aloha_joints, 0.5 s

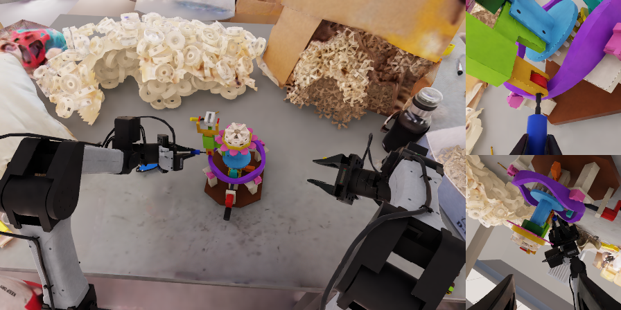R joints -28 100 75 -63 -65 61, 354 -244 193, 44 80 -41, -85 22 -48, 45. L joints 0 116 61 15 59 86, 453 91 91, 41 -85 -33, -68 -4 -73, 13. Camera -48 -95 761, 60 7 -80, 12 -99 0
[0.007, 2.030, 1.071, 0.270, 1.025, 1.500, 0.13, -0.481, 1.746, 1.312, -1.093, -1.143, 1.065, 0.46]

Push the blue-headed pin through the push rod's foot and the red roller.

[0.010, 2.037, 1.097, 0.210, 1.049, 1.542, 0.00, -0.481, 1.746, 1.312, -1.093, -1.143, 1.065, 0.46]
